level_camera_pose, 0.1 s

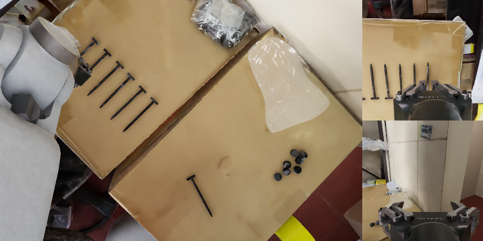R 482 524 -184, -25 25 93, 97 0 26, 102. L -108 709 81, 3 99 16, -70 -9 71, 13. Camera 729, 12 99 -6, 99 -12 0
R620631204475525593597500526102 L473677270503599516430491571013

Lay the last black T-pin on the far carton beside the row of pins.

L475668268502598518425490565013
